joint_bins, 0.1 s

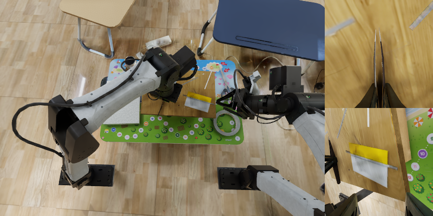R joints 1 71 52 -52 -41 25, 251 -198 163, 25 66 -71, -19 -69 -70, 48. L joints -47 120 109 -75 -3 -26, 292 6 127, 9 -3 -100, -36 -93 -1, 9. Camera 53 6 715, 31 2 -95, 2 -100 -1

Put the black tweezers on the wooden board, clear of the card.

128 128 128 128 128 128 126 128 128 129 128 128 128 21
